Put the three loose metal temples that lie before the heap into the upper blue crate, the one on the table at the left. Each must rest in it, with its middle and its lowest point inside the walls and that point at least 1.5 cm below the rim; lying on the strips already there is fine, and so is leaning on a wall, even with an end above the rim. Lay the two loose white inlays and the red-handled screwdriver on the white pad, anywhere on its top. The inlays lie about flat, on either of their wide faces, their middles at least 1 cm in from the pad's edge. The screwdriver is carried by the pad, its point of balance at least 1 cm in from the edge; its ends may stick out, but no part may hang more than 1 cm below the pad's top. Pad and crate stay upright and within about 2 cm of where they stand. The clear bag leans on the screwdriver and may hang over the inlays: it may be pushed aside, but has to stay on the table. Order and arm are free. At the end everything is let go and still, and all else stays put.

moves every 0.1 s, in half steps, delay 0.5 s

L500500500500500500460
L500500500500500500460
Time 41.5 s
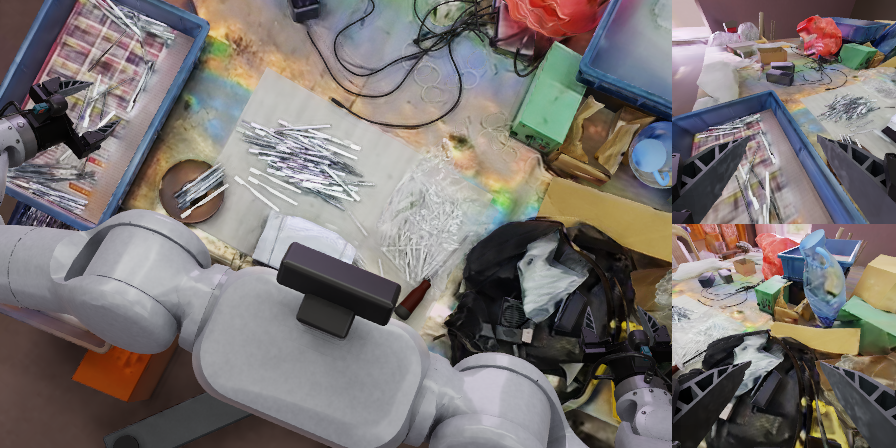C581 R613869275500561579600499501078e595760196 L403869360562559552564501423079e389771285

L500500500500500500460
L500500500500500500469
L500500500500500500481
L500500500500500500493
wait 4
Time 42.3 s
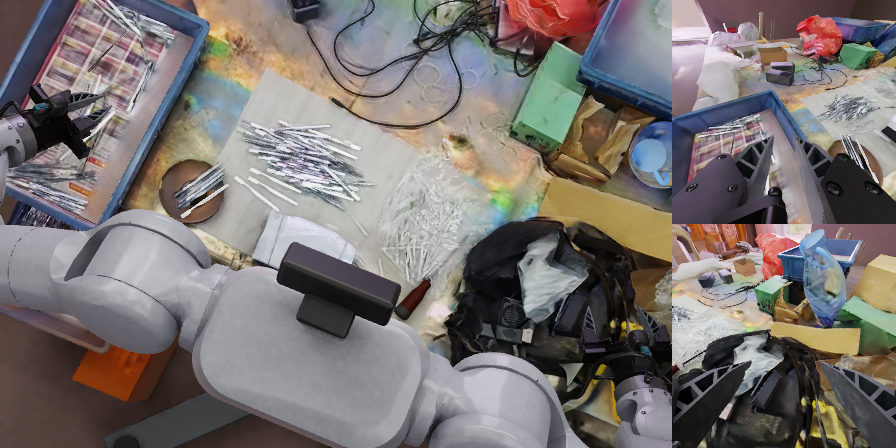C581 R613869275500561579600499501078e595760196 L403869360562559552564501423019e389771285

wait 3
L505504496498502501500e500500500
L520514486494506500500e503504501
L544528470487514501500e505506502
L568540454483522500500e508510503
L586548440477528503500e510514504
L595554425474534506500e511516506
L602552416474540506500e514518507
L602552405475546508500e517520510
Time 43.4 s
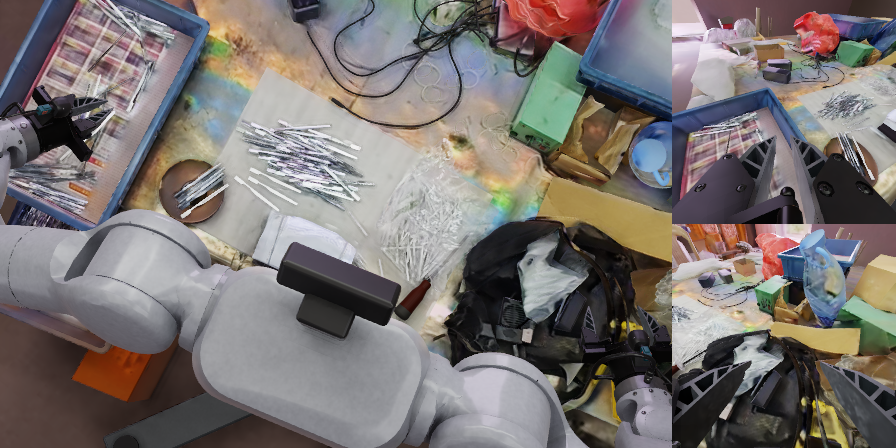C581 R613869275500561579600499501078e595760196 L405871358563561548561499421016e389771286

L598548405477548513500e517522510
L591544405479552517500e518520512
L581538412484554519500e521522515
L570534422491554521500e523522514
L560526439498554522500e523522514
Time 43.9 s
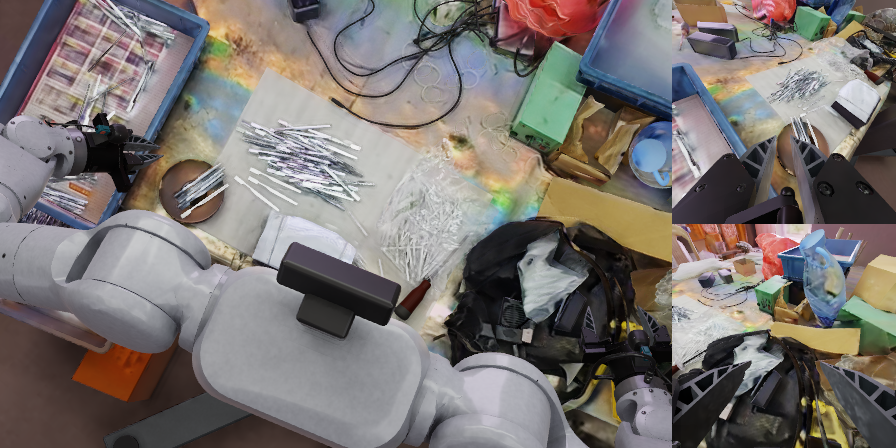C581 R613869275500561579600499501078e595760196 L425885339568572514536484408016e392774287

L552520458503554523500e525520518
L548516479510550524500e525520520
L546510497518548523500e525518520
L548502511523544519500e523516519
L547496526525540518500e523514519
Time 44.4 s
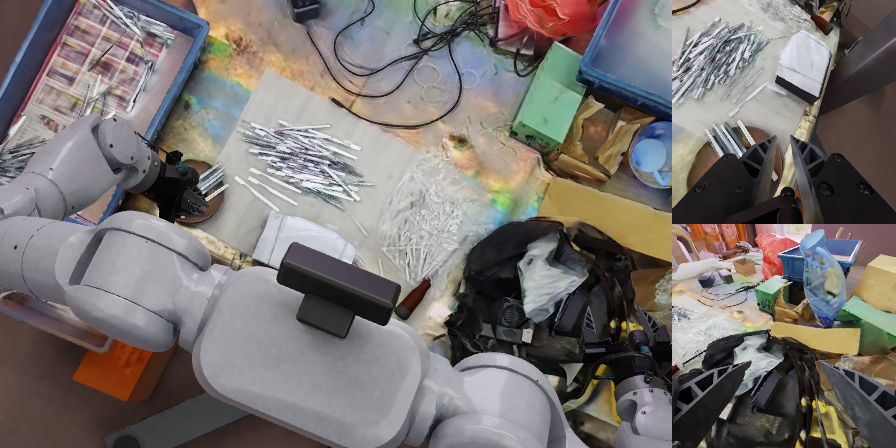C581 R613869275500561579600499501078e595760196 L442896316548584474495473404016e396779290

L547492537527534515500e523514519
L552486544528530510500e522512517
L549482543527524509500e519508516
L549480541526520507500e517508515
L541480533521516504500e513506512
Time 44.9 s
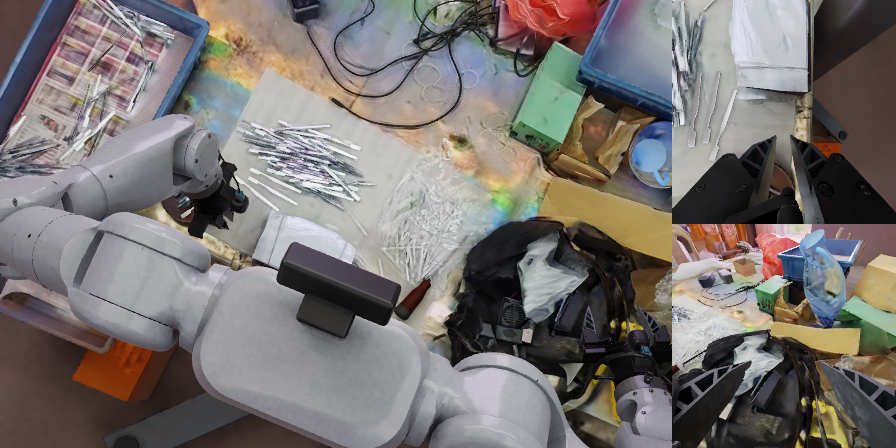C581 R613869275500561579600499501078e595760196 L451900314515595472460480411016e402783295

L533484523515510500500e509504507
L521490515509506501500e504502505
L509496507e503500503
L505496502
hold
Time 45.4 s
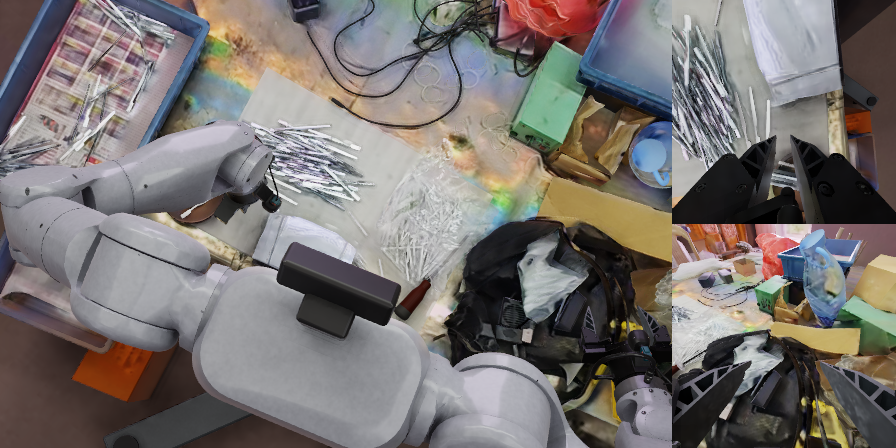C581 R613869275500561579600499501078e595760196 L461896325500600494442496419016e406786298

hold
hold
hold
L499514503e506506498
L493544509e520516496
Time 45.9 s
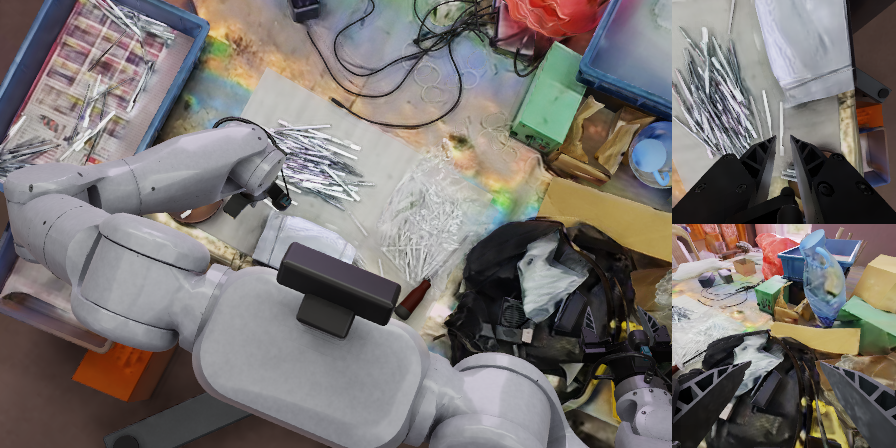C581 R613869275500561579600499501078e595760196 L465895327500600500438500421016e408787299

L491568510e531526496
L491558506e529522497
L496530501e514512499
L501508502
hold
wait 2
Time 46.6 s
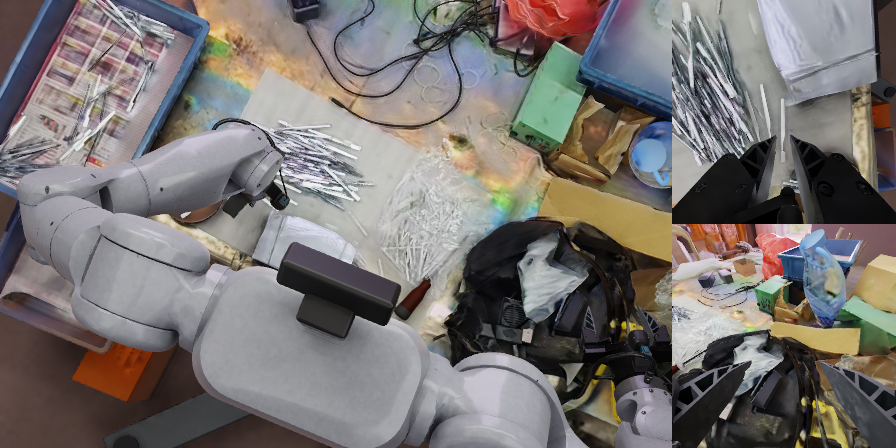C581 R613869275500561579600499501078e595760196 L463903329500600500439500421016e411789299

hold
L503506501
L503512501
L502516499
L502518499500498500500
L500516500
L499514498
L500510500
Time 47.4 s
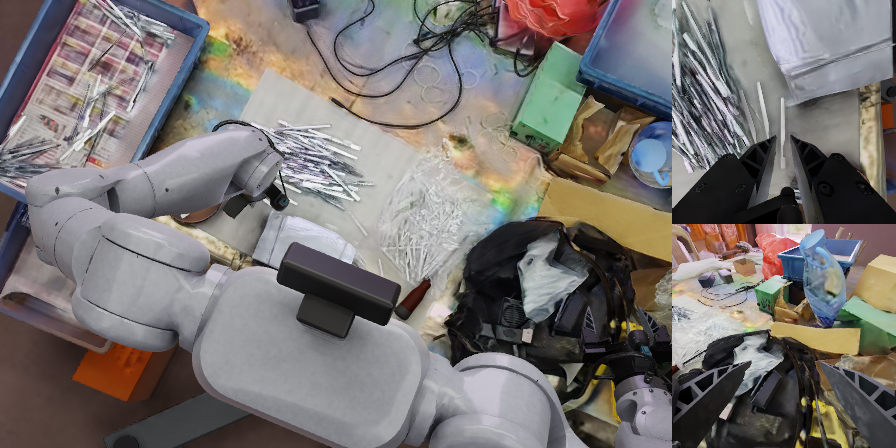C581 R613869275500561579600499501078e595760196 L463906329500600500439500421016e413791299

L500506500
hold
hold
L499502498500500500495
L499500498500500500495
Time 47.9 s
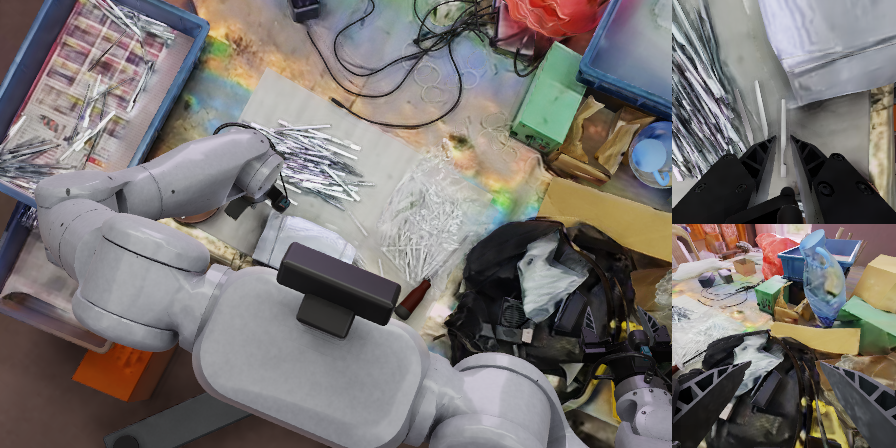C581 R613869275500561579600499501078e595760196 L463910329500600500439500421016e416792298

L499500498500500500495
L499500498500500500495
L499500498500500500495
L499500498500500500495
L499500498500500500495
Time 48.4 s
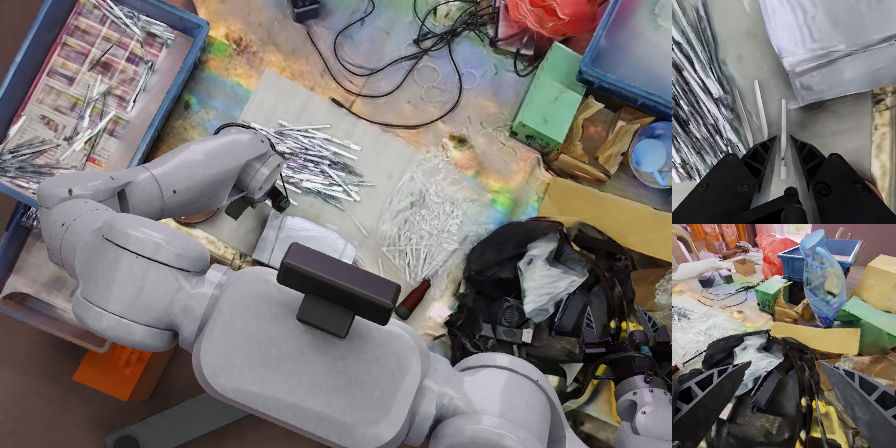C581 R613869275500561579600499501078e595760196 L463910329500600500439500421013e416793298

L500500500500500500495
L500500500500500500507
L500488500
L500476500
L498470501
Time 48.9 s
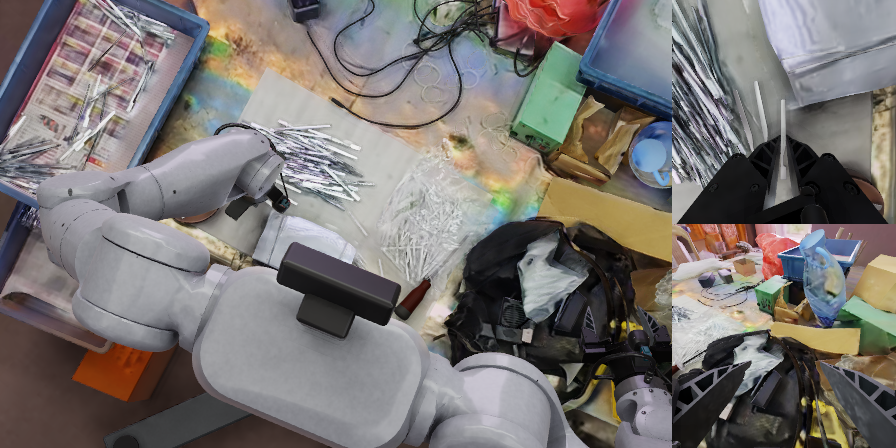C581 R613869275500561579600499501078e595760196 L463910329500600500439500421006e416793298

L496470501
L498480501
L498480501
L498474501
L498470501
L498470501
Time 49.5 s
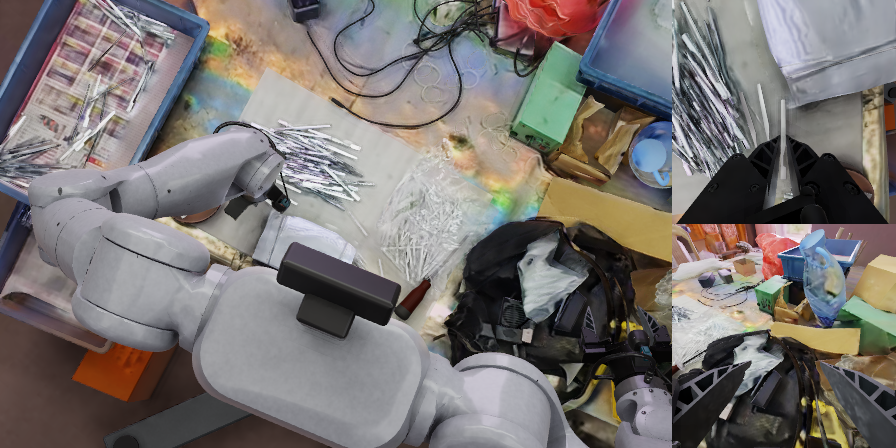C581 R613869275500561579600499501078e595760196 L464906329500600500439500421006e413791299

L498480501
L499490503
hold
hold
hold
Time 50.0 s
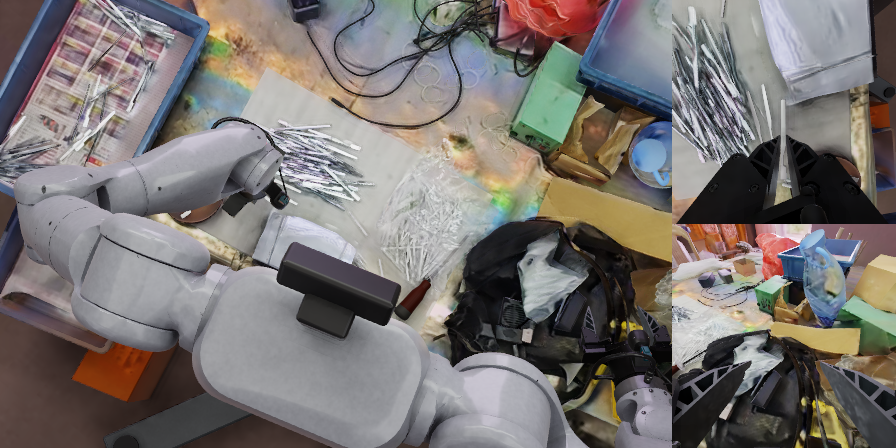C581 R613869275500561579600499501078e595760196 L463900329500600500439500421006e410788299

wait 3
L483498505e492492501
L441490519499496503500e470472506
L386476539498492505500e446444511
L342456559499490507500e430418513
L318432573500488506500e423394513
L318410577502486506500e426380510
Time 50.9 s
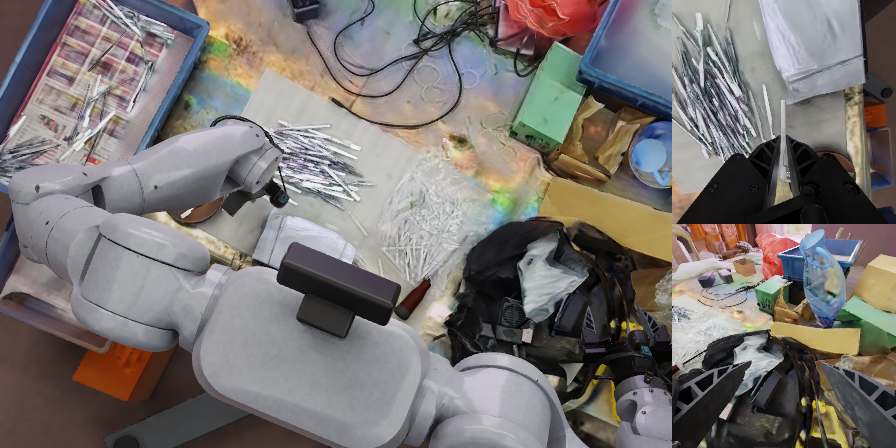C581 R613869275500561579600499501078e595760196 L463898329500600500439500421006e408786300

L333396578507486506500e440376507
L364394569508488503500e456384503
L399408553507492501500e471406498
L439438535507496501500e484440498
L475476512e495474498
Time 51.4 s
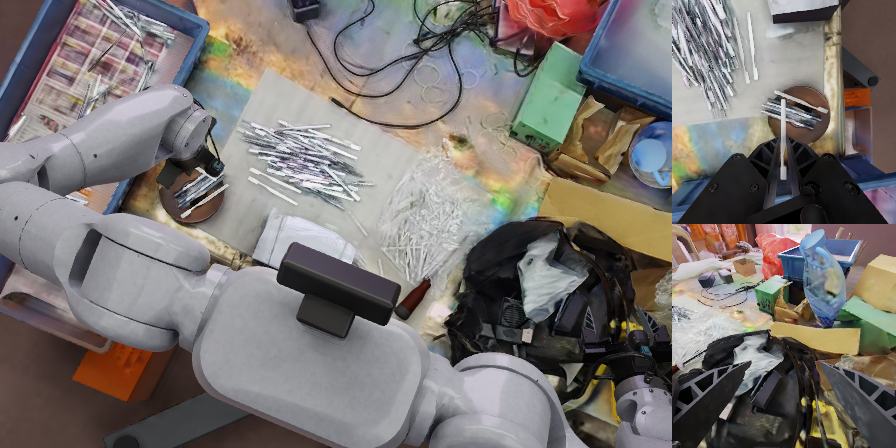C581 R613869275500561579600499501078e595760196 L431887340498600497447496415006e395770302

L497498499
L503502497
hold
hold
hold
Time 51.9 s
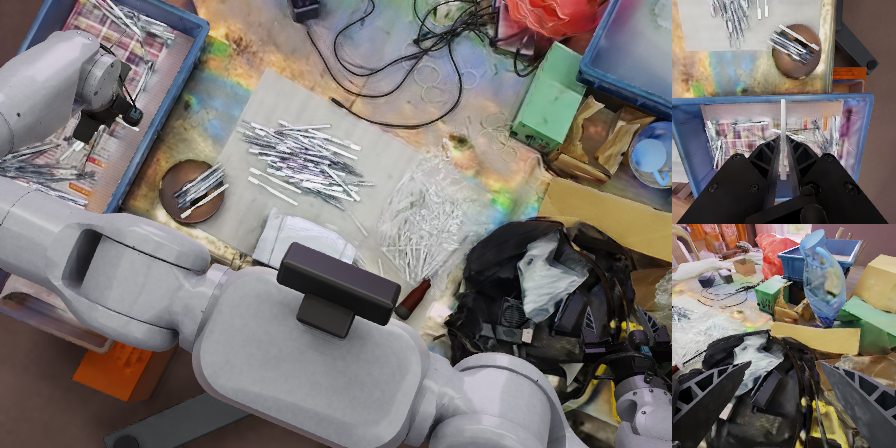C581 R613869275500561579600499501078e595760196 L405867354495600503454500411006e386747303

L499504503e501506502
L493516509e504516500
L484534519502496499500e508532503
L477550524504494499500e515546505
L472562526504496499500e519558505
L470572523504496499500e526566507
L474580517502494499500e533570508
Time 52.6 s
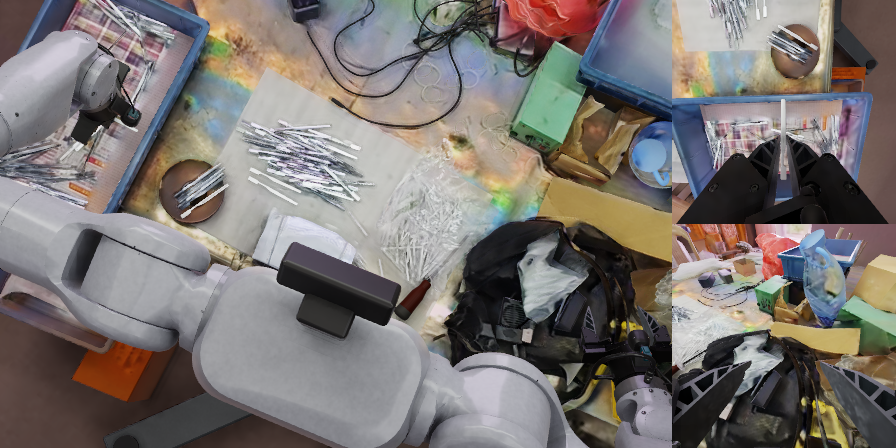C581 R613869275500561579600499501078e595760196 L405867354496600502454500411006e386748303

L478584509e540572510
L484582504e546570512
L488576496499498503500e548562511
L492570490497500503500e549556510
L500560489e548550511
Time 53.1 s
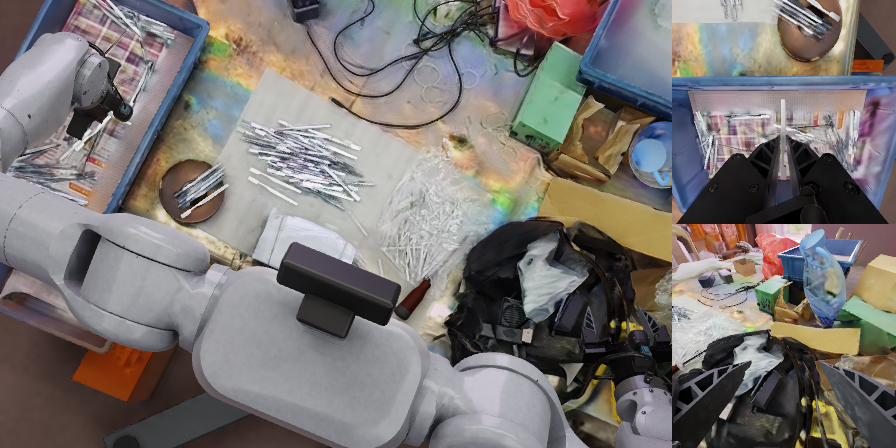C581 R613869275500561579600499501078e595760196 L398881360497600505457503410006e390760304

L502548488496502501500e542540509
L502534488e533530508
L504522494e521518504
L501510497e510508503
hold
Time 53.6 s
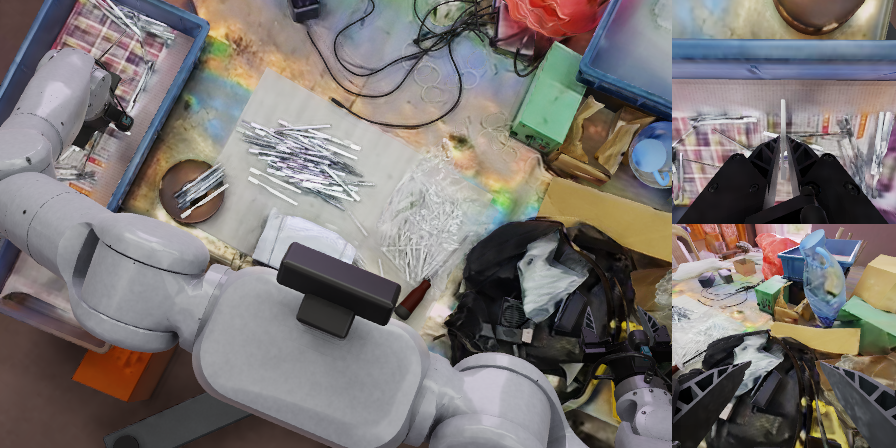C581 R613869275500561579600499501078e595760196 L395899360496600504458502409006e401775306

hold
hold
hold
L502500499498500501514
L500500500498500501509
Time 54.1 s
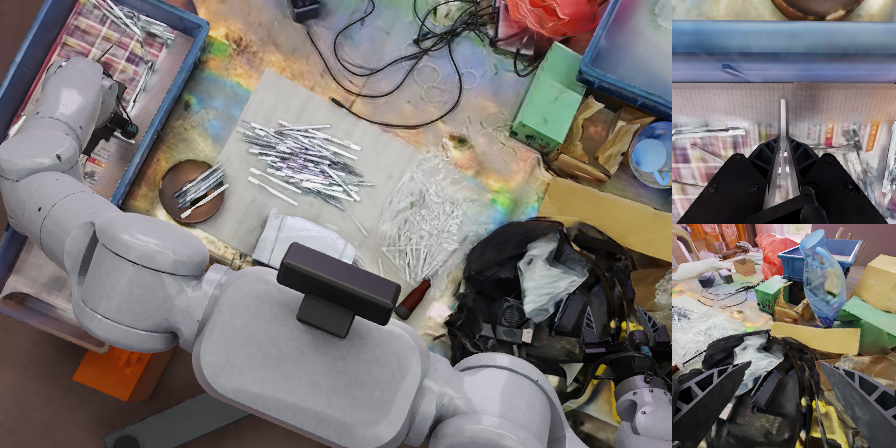C581 R613869275500561579600499501078e595760196 L395905358495600503457500410006e407780308

L499500498500500500505
hold
hold
hold
hold
hold
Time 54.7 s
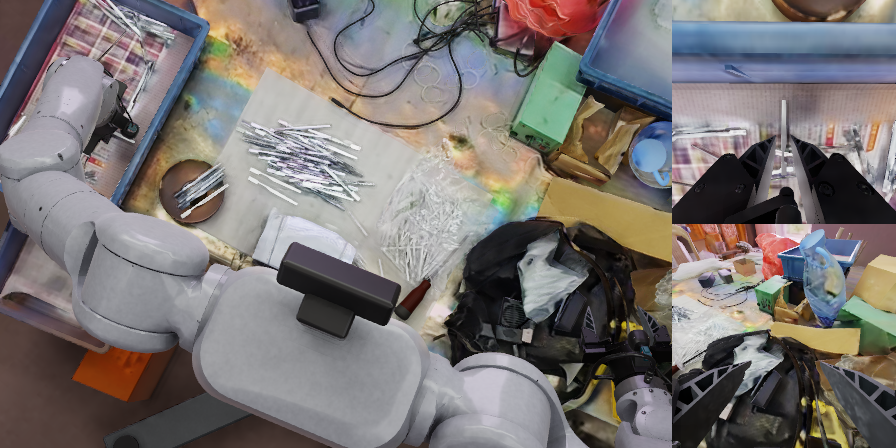C581 R613869275500561579600499501078e595760196 L395906358495600502457500410016e407780308

hold
hold
hold
hold
L503498503e500498500
L507490508e494492500
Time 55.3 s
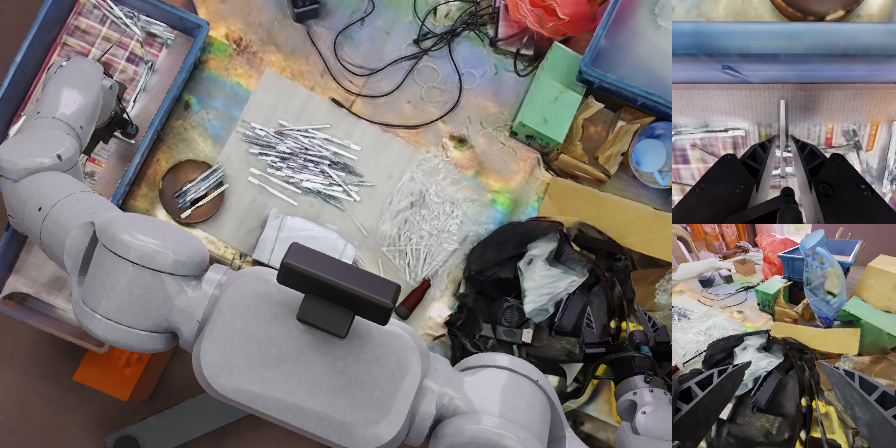C581 R613869275500561579600499501078e595760196 L395906358495600503457500410016e407780308

L516480513504500499500e482484499
L523470519e473474496
L529462512504502499500e466468496
L536452509e462460496
L540446499e460454492
L544442491502504499500e460450492
L547440483e462448491
L546440471497504499500e467448492
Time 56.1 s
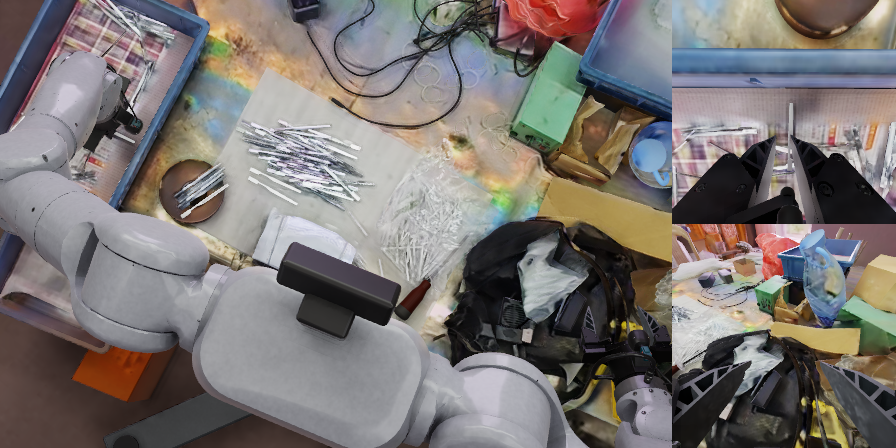C581 R613869275500561579600499501078e595760196 L398901360495600504457502410016e403776307

L545442463495504498500e471452492
L541446462e475454493
L533456463496502500500e481460495
L524466469e488472496
L515480483e492482497
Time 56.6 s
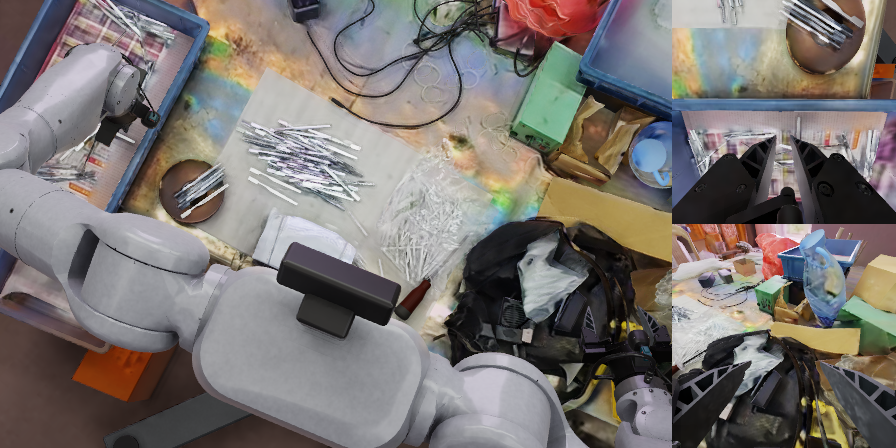C581 R613869275500561579600499501078e595760196 L409887359496600506457503410016e394765306

L506492493e497492499
L500498496
hold
hold
hold
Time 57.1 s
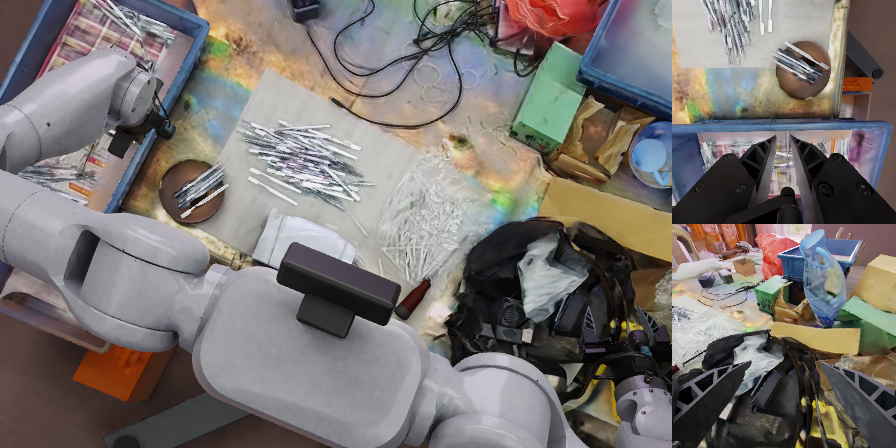C581 R613869275500561579600499501078e595760196 L417876350497600502455501411016e389756304

L510510498e505512502
L536536488497500499500e517536504
L575568472e533570508
L613592459496500495500e553594509
L645600448495502493500e572606508
L663594444496504495500e587608506
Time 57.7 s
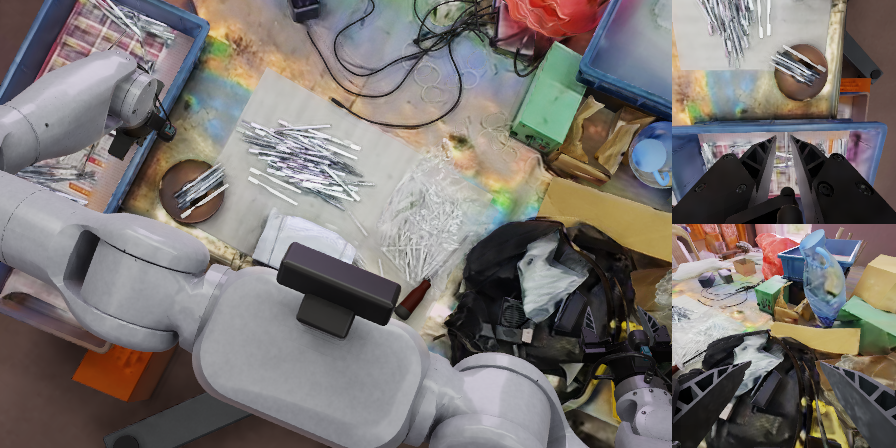C581 R613869275500561579600499501078e595760196 L418876349496600502455500411016e390757304

L672578440498508494500e596598503
L663558444500508496500e593580502
L633540456500506496500e579558499
L587522474501506497500e554536500
L536508492e523514499
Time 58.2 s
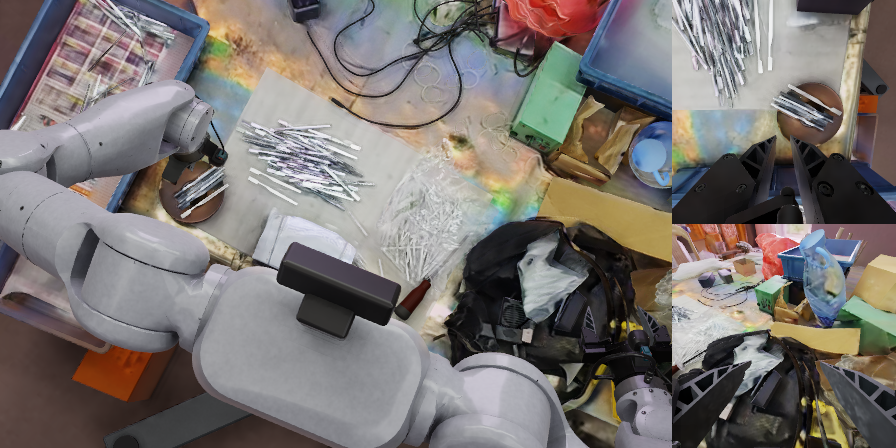C581 R613869275500561579600499501078e595760196 L440894341497600500455499410016e400774306

L509502501
hold
hold
hold
hold
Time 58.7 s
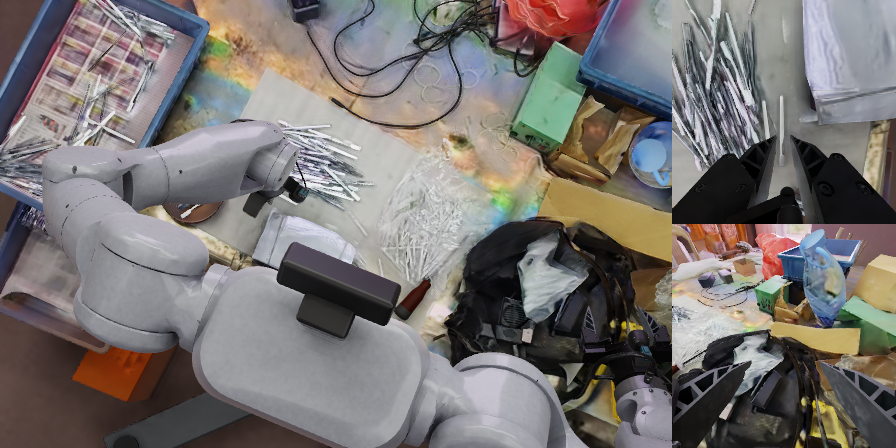C581 R613869275500561579600499501078e595760196 L470905330500600500451500413016e417789306

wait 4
L500506500
L500512500
L502516499
L501516497499498498500
L501514497
L500514496
L502512495
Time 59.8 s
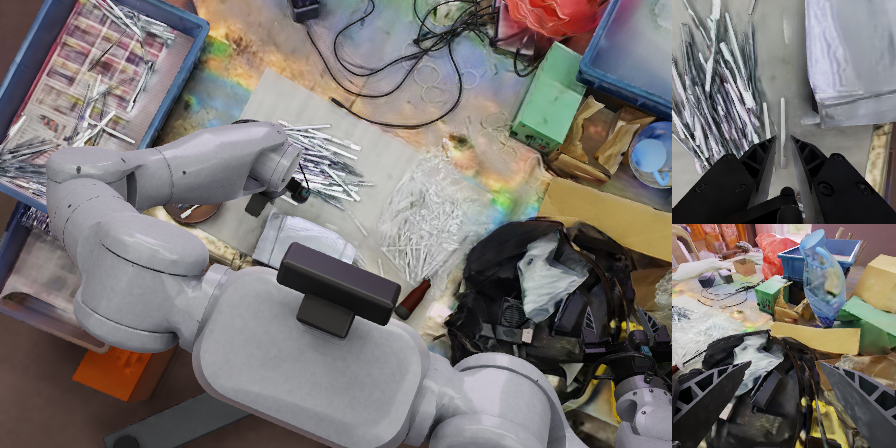C581 R613869275500561579600499501078e595760196 L470906331499600500451500413016e419790306

L501508493
L500506494
L500504494
L500502496500500500495
L502502495500500500495
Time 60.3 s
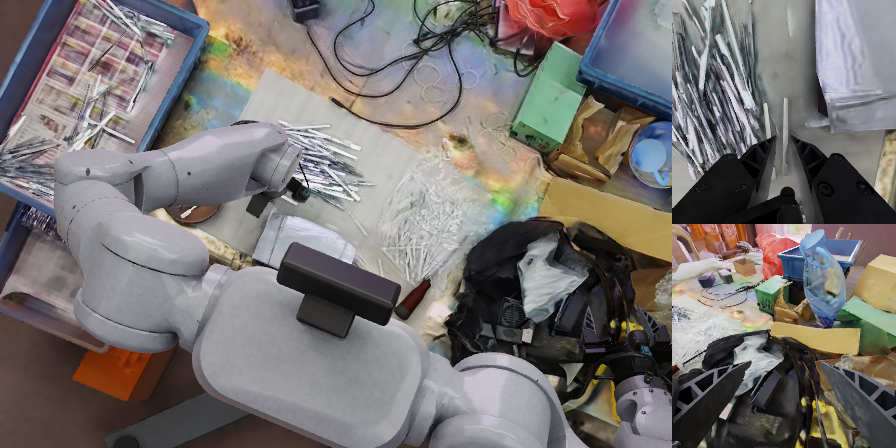C581 R613869275500561579600499501078e595760196 L471909331500600500452500412016e421792305

L500502496500500500495
L499502496498500501495
L499500496500500500495
L499500498500500500495
L500500500500500500495
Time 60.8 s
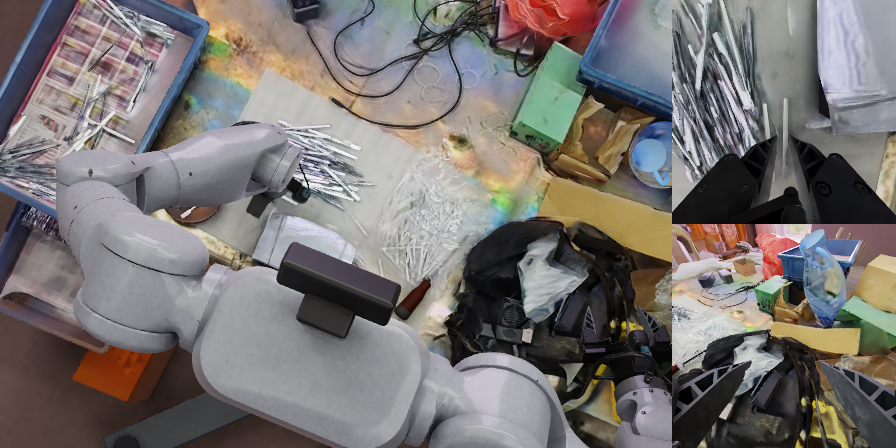C581 R613869275500561579600499501078e595760196 L471910331500600500452500412013e421792305

L498500501500500500495
L498500501500500500507
L498488501
L498476501
L501468502
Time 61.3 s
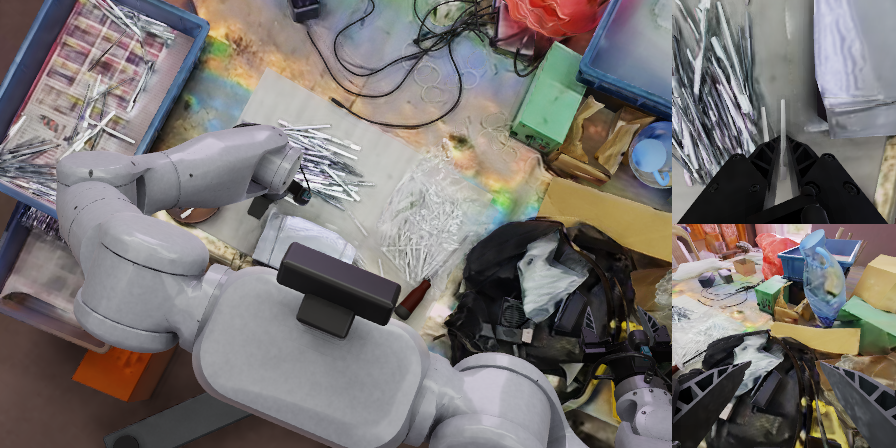C581 R613869275500561579600499501078e595760196 L471910330500600500452500413006e421792305

L501468502
L501478504
L502478506
L501472504
L502468506
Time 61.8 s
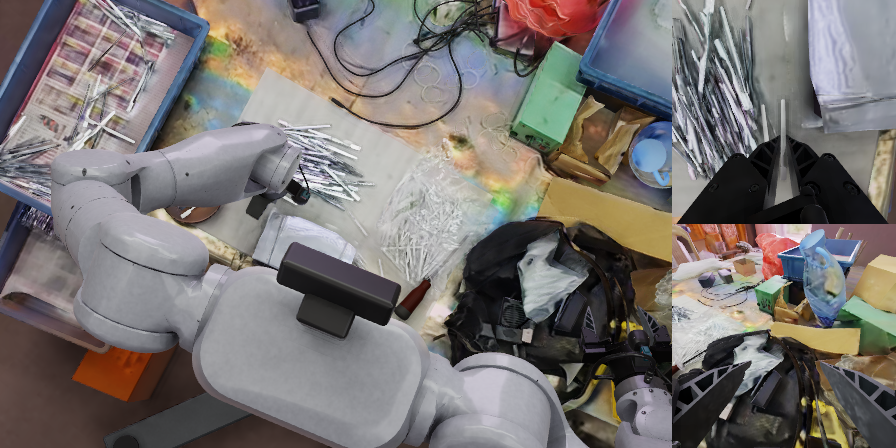C581 R613869275500561579600499501078e595760196 L470908330500600500452500413006e419791305

L502468506
L502476506
L502488506
L501496504
L501498504
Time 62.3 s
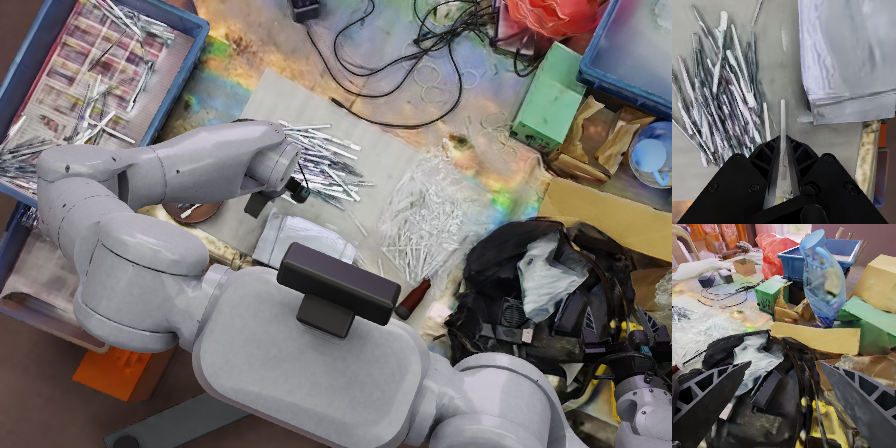C581 R613869275500561579600499501078e595760196 L470902330500600500451500413006e416788306

L501498504
L501498504
hold
hold
hold
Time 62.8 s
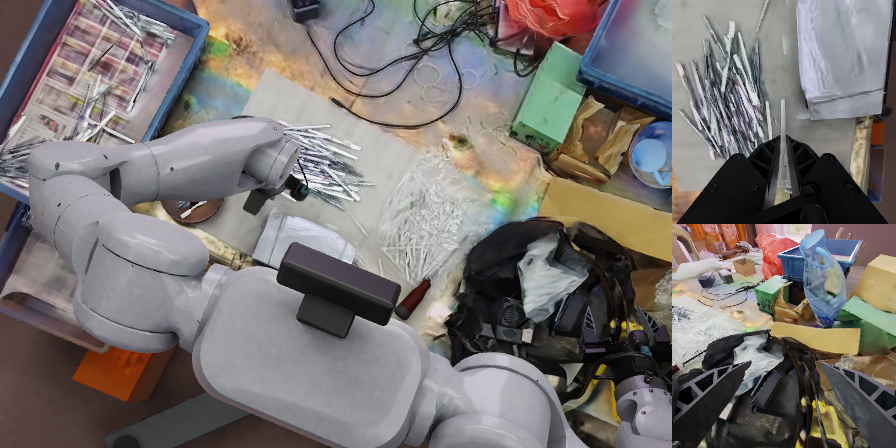C581 R613869275500561579600499501078e595760196 L470898330500600500451500413006e414786307

hold
L489498504e494496502
L457494515499500503500e478482504
L415488530e457462506
L374478542500500504500e439442505
L344464552500500506500e428424503
L328448556500498506500e424408498
L321430554502496506500e426394493
L326416550504496505500e433388488
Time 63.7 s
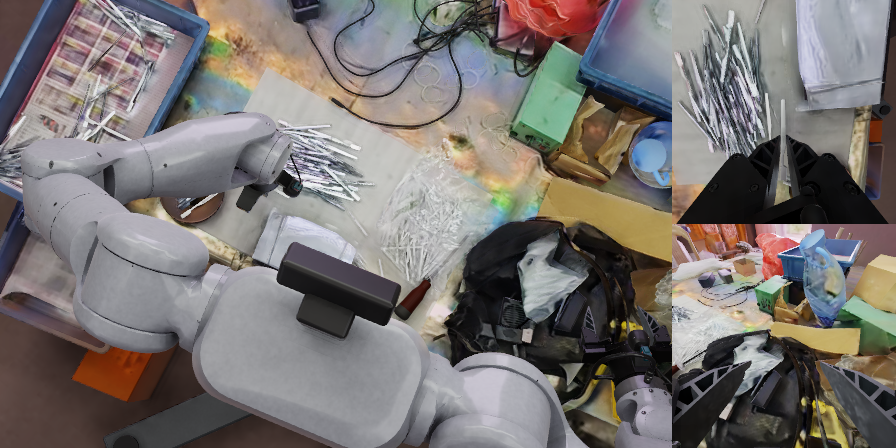C581 R613869275500561579600499501078e595760196 L465897332500600499452499412006e410783307

L341408544505496502500e444388484
L363406535505496502500e458394480
L388412527505496502500e470408480
L419430517e480430482
L452456510e488458487
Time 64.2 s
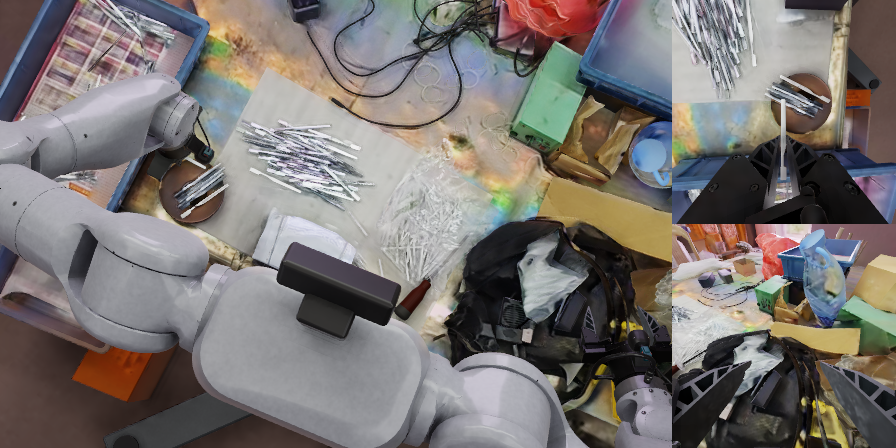C581 R613869275500561579600499501078e595760196 L427885343497600499453497412006e394763307

L483482505e496484495
hold
L503502497
L502502495
L500502496
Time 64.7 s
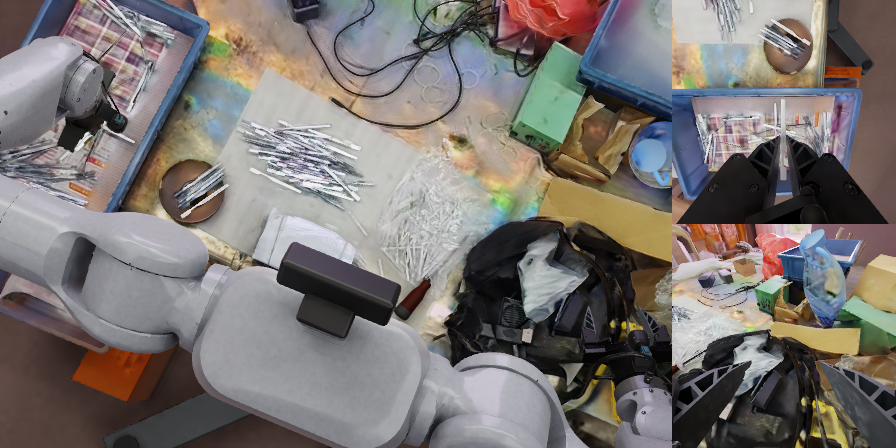C581 R613869275500561579600499501078e595760196 L399865351495600502456500410006e385741303

L501500497
hold
L497506503e501504502
L495524509502498499500e505520507
L490548517e509540512
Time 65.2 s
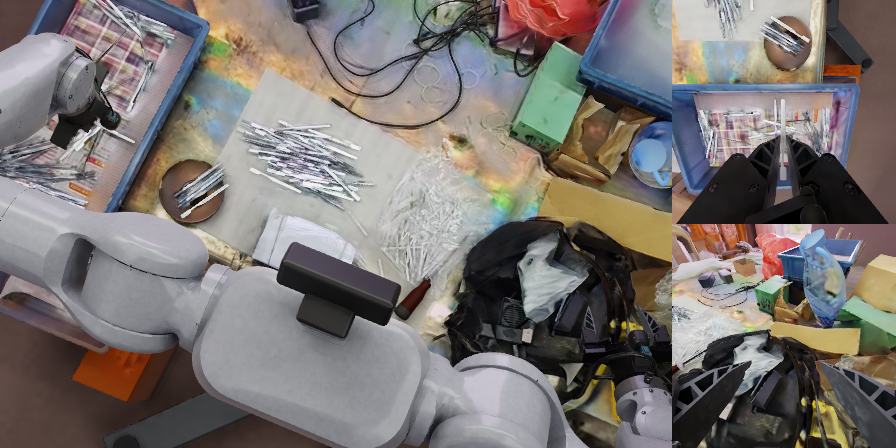C581 R613869275500561579600499501078e595760196 L398863351495600502456500410006e385740302

L485570517e517558517
L483584517502498499500e525572518
L486594512e531580518
L486600503e539584517
L491602495e545586515
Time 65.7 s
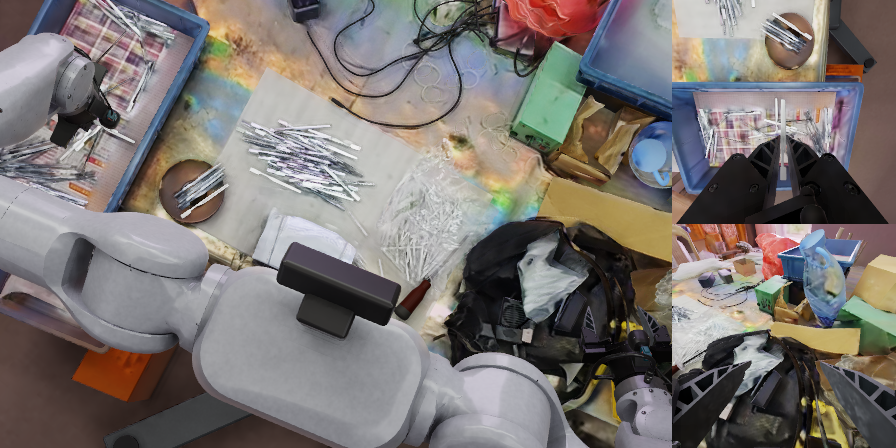C581 R613869275500561579600499501078e595760196 L397866352496600503457501410006e386742303

L494596490e548580511
L498584484498500501500e549572509
L499570481497502503500e545560504
L502552484e535546501
L504532488e523528499
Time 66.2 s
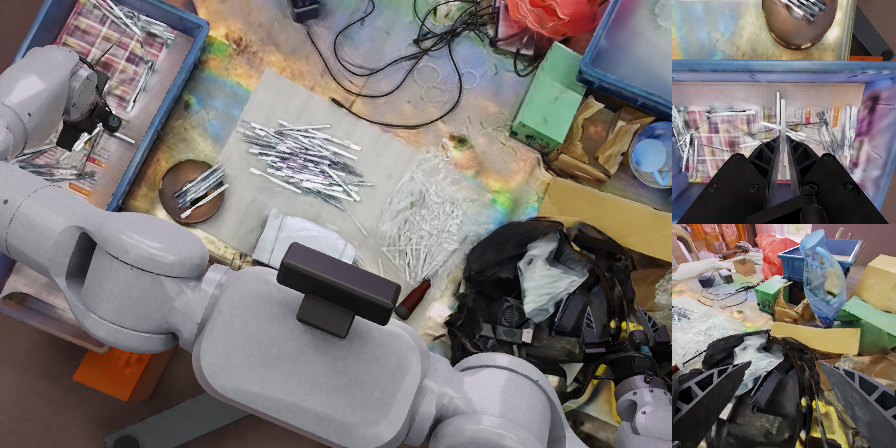C581 R613869275500561579600499501078e595760196 L393888356496600504458502409006e392760307

L501514491e511512500
L500504496
hold
hold
hold
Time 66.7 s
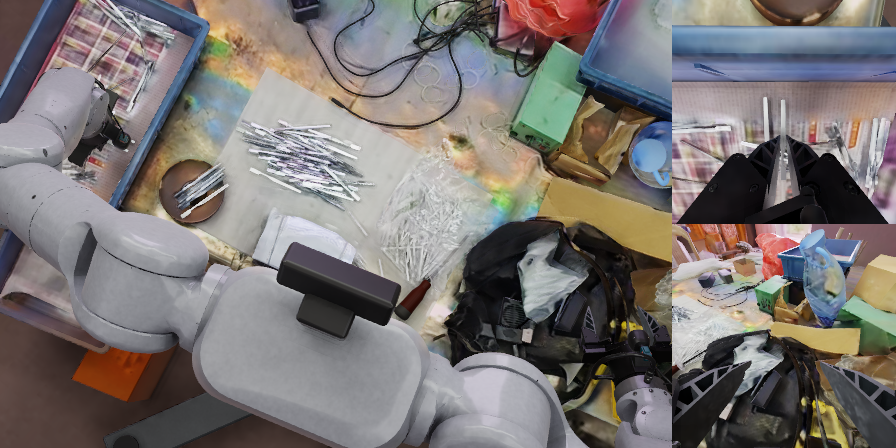C581 R613869275500561579600499501078e595760196 L392904353495600503457501410006e402774309

L502502499500500500514
L500502500498500501509
L500502500498500501505
hold
hold
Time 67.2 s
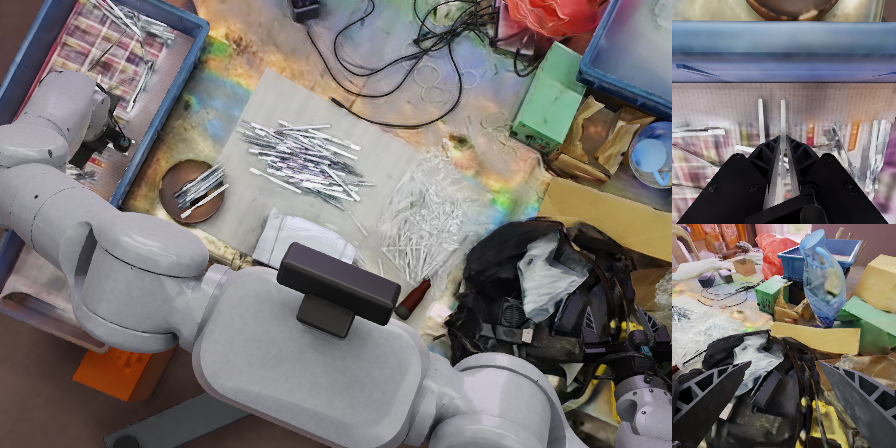C581 R613869275500561579600499501078e595760196 L392905352495600503457500410006e403775309

hold
hold
hold
hold
hold
